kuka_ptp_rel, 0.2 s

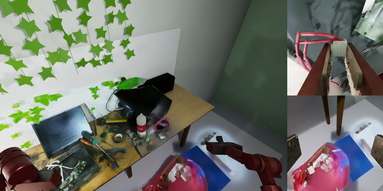R joints 118 -77 -85 -77 17 54 -8, 586 -407 28, 73 0 -68, -1 -100 -1, 74. L joints 61 74 -62 -106 -28 117 -39, 341 409 52, 0 0 -100, 7 -100 0, 13. Base. Camera 125 0 738, 79 0 -61, 0 -100 0

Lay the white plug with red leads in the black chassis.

L: PTP_REL {A1 0.01, A2 -3.60, A3 3.78, A4 -1.52, A5 -3.67, A6 -2.56, A7 13.02}
L: GRIP(0.0)
